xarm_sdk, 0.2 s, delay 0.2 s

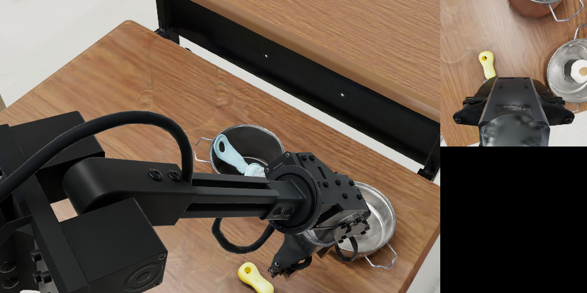R 293 -76 63, 8 15 -99, 95 -31 3, 39. Camera 26 -165 610, 49 37 -79, 61 -80 0
arm.set_servo_cartesian([292.7, -76.0, 63.5, 178.4, -9.8, 72.4])
arm.set_gripper_position(643)

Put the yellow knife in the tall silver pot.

arm.set_servo_cartesian([272.6, -48.6, 54.1, 179.5, -4.0, 75.6])
arm.set_gripper_position(641)
